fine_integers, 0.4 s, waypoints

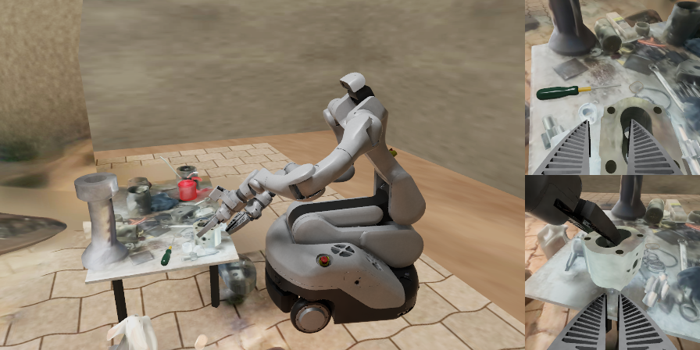R 501 -59 31, 76 31 -57, 37 -93 0, 17. L 618 11 74, 68 -18 -71, -26 -97 0, 59. Base. Camera 532 1506 863, -11 -93 -34, -99 11 0
50106,-5933,3052,-25929,-4999,-13468,1674,61753,1091,7394,27935,-3691,11581,5871,0,0,0

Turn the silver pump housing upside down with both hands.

50512,-5752,2605,-25943,-5004,-13454,1794,62093,965,6255,27973,-3751,11528,6010,-15,-17,5
